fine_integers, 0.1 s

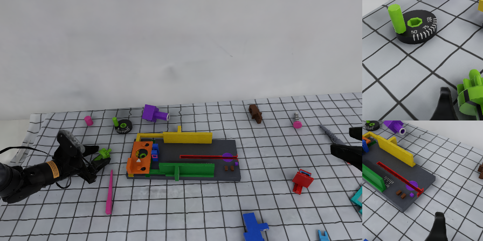R 282 -264 236, 69 50 -52, 59 -81 0, 59. L 414 299 26, 67 -56 -49, -69 -71 -13, 52. Camera 24 39 577, 69 2 -72, -1 -100 -4
28184,-26363,23587,-23757,-7697,-13403,5919,41370,29863,2628,22832,-10241,14102,5151

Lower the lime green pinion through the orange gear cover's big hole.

28185,-26363,23581,-23766,-7717,-13404,6033,41525,29841,2349,22998,-10309,14102,1188
